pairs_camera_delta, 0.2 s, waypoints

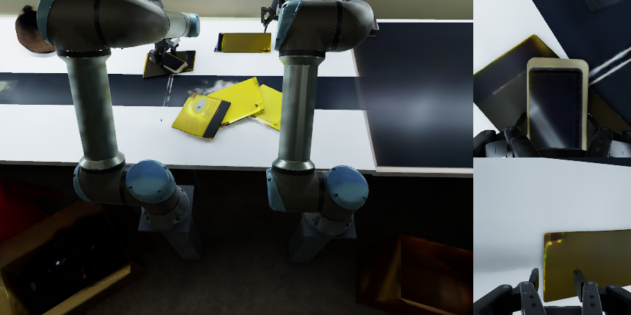R 149 -546 1330, -21 46 86, -98 -16 -15, 48. L -295 -413 1327, 1 49 87, -58 72 -39, 74. Camera 970, -2 -49 -87

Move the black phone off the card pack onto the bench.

R: position x=+0 y=+0 z=+0 rotation rx=+0.0 ry=+0.1 rz=+0.1 grip=-1 | L: position x=-4 y=-5 z=-31 rotation rx=+0.2 ry=+0.0 rz=+0.0 grip=-40
